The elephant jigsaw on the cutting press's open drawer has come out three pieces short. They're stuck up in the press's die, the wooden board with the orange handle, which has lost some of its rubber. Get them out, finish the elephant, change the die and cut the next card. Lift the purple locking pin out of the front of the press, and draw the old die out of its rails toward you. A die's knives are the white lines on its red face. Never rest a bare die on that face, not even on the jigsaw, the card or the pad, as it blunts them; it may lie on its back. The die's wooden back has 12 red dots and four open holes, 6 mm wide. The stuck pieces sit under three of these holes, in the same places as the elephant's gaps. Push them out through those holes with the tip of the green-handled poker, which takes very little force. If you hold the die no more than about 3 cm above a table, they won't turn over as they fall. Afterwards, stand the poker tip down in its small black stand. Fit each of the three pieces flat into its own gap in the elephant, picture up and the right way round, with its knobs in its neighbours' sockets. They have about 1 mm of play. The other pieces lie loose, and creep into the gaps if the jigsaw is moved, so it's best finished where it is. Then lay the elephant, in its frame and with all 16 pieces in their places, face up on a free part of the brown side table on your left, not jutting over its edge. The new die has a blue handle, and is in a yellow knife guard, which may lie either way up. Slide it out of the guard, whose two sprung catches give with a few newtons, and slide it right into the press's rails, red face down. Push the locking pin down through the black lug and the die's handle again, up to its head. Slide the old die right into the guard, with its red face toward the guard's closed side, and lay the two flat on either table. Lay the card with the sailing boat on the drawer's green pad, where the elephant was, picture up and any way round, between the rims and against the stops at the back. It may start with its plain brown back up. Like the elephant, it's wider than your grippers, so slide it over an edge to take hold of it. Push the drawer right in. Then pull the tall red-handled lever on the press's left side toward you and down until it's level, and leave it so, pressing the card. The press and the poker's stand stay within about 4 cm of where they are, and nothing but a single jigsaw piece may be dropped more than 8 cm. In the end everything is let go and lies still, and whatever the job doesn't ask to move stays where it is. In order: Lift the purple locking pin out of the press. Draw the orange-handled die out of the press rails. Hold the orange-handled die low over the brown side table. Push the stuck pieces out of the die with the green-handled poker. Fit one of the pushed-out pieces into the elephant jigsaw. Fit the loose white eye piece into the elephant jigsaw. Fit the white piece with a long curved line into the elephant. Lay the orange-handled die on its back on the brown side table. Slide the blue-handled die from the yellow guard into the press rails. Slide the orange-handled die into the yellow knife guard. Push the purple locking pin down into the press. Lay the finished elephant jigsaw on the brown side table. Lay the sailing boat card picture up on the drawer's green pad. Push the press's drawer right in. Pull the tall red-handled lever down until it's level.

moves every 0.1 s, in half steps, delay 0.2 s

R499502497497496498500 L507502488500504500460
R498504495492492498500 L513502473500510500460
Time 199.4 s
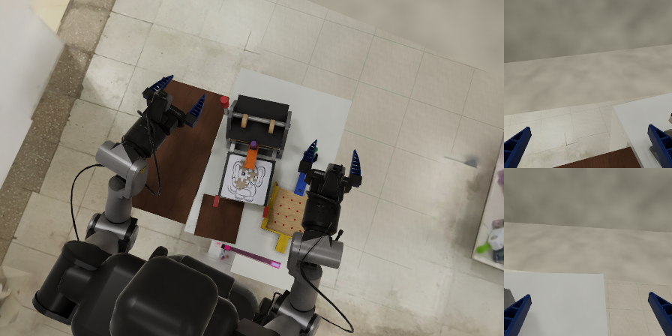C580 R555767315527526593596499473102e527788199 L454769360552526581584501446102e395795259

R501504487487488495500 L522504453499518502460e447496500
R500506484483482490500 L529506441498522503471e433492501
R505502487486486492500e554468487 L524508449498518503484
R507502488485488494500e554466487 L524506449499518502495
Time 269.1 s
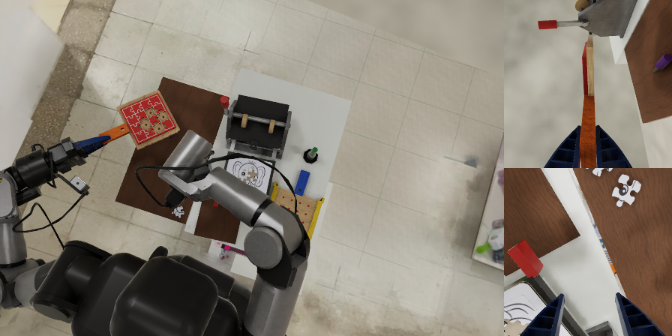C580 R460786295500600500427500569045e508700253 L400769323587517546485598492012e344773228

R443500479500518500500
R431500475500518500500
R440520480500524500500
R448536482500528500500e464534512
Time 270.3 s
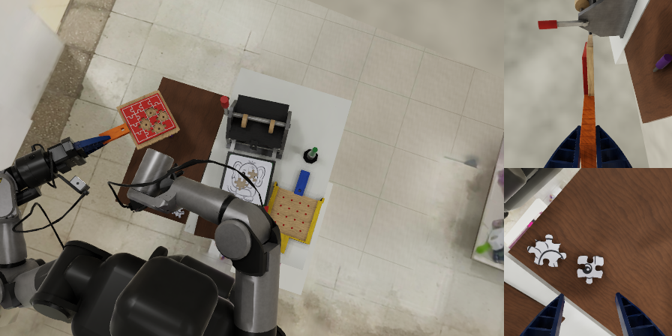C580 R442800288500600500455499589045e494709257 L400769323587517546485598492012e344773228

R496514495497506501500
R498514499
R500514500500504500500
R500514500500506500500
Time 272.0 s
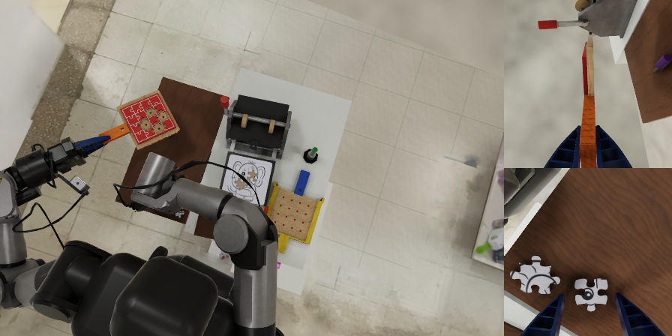C580 R441809288500600500460500592045e493715258 L400769323587517546485598492012e344773228

R500508500
R500504500500500500495
R500502500500500500495
R500502500500500500492
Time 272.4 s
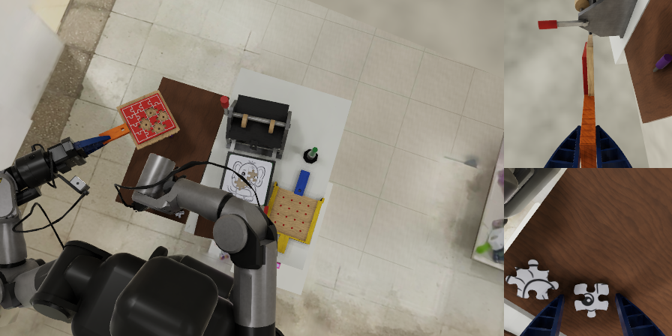C580 R441811288500600500460500592043e493716258 L400769323587517546485598492012e344773228

R500502500500500500492
R501500498500500500492
R503500499500500500492
R502500501500498500492
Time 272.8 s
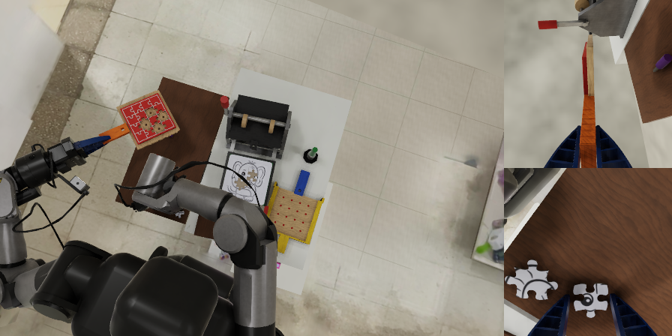C580 R441811288500600500460500592033e493716258 L400769323587517546485598492012e344773228

R500500500500498500492
R500500500500500500492
R500500500500500500492
R500500500500500500495
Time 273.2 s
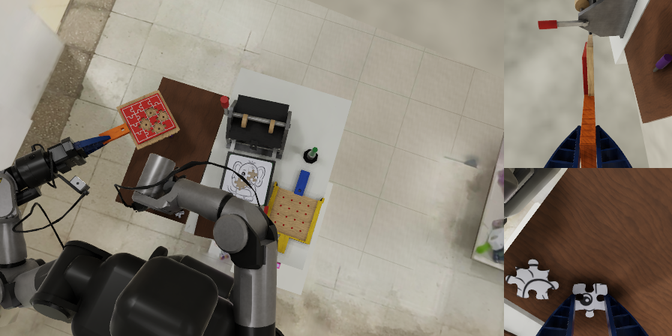C580 R441811288500600500459500591024e493716258 L400769323587517546485598492012e344773228

R500500500500500500495
R500500500500500500506
hold
hold
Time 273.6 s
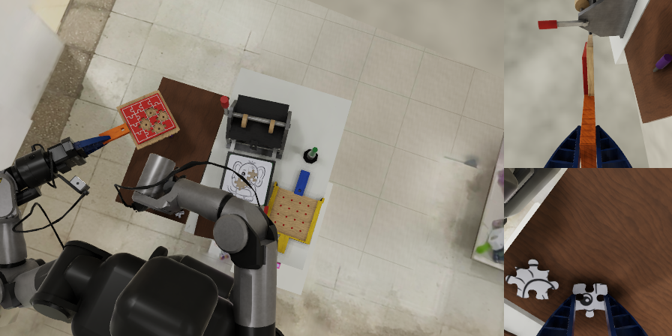C580 R441811288500600500459500591024e493716258 L400769323587517546485598492012e344773228

hold
R500486500500498500500
R500472500500496500500
R499444502500484500500
R500424500500476500500
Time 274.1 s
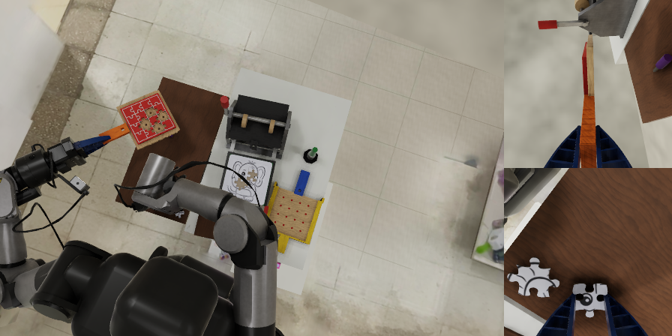C580 R441809288500600500458500591024e494714258 L400769323587517546485598492012e344773228

R502414504501470503500
R510416503502466501500
R534440510500468500500
R555462513500468500500
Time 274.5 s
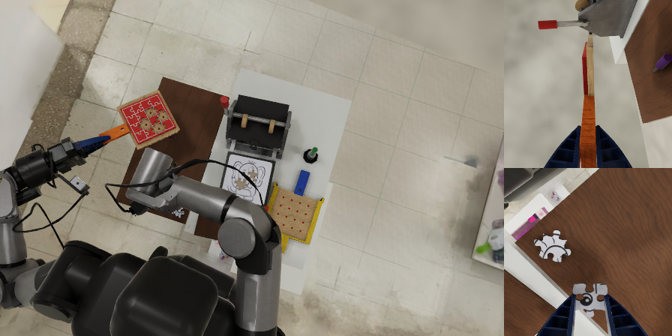C580 R443793288500600500439500580024e497708256 L400769323587517546485598492012e344773228

R543480509500482500500
R543492509500484500500
R559500510499478502500
R574500515500480500500
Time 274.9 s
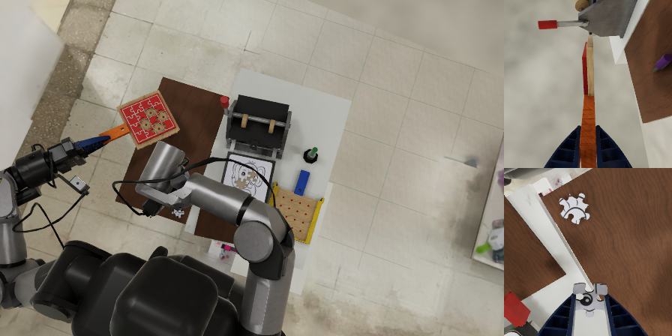C580 R452788290500600500425500566024e505705255 L400769323587517546485598492012e344773228

R544502507500488500500
R543502506500488500500
R559500510500480500500e540490486
R573500516500480500500e547490483
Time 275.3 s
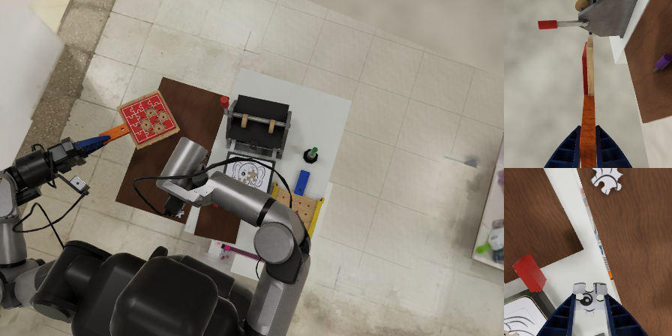C580 R463788293500600500417500556024e514705253 L400769323587517546485598492012e344773228

R545500509500488500500
R543500509500488500500
R559500510500480500500
R573500514498480499500
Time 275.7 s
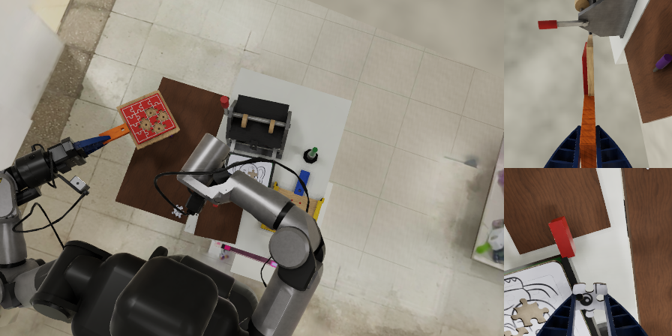C580 R474788295500600500411500545024e522705251 L400769323587517546485598492012e344773228

R544502507498488499500
R541502509500490500500e517488487
R545502509500484500500e520486486
R553498512501488498500
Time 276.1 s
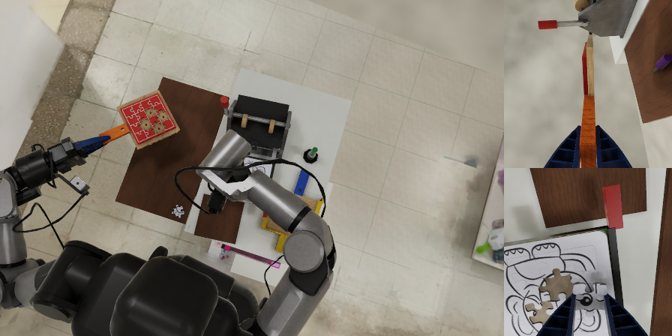C580 R484789297499600499406500533024e527705249 L400769323587517546485598492012e344773228

R538498510500490500500
R528500507
R523504504500496500500
R521504503500494500500
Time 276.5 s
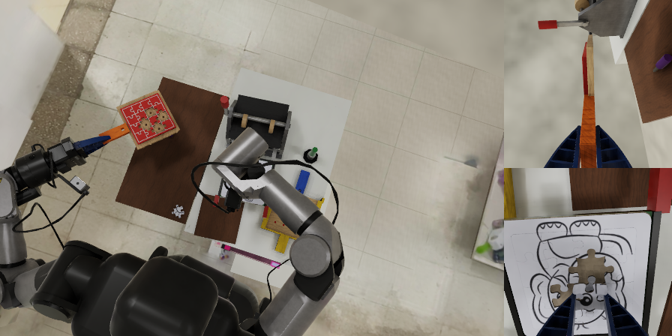C580 R493788299500600500403500526024e531704247 L400769323587517546485598492012e344773228

R519504504499496502500e504488493
R516504504500496500500e501486494
R519502506501496498500
R514502503
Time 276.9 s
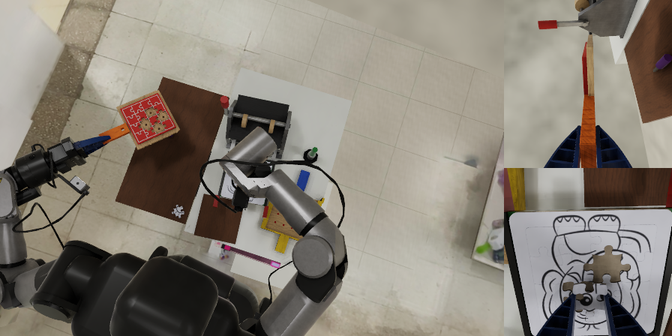C580 R496790300500600499402500522024e532704246 L400769323587517546485598492012e344773228

R510504503
R503506502
R502504501
hold
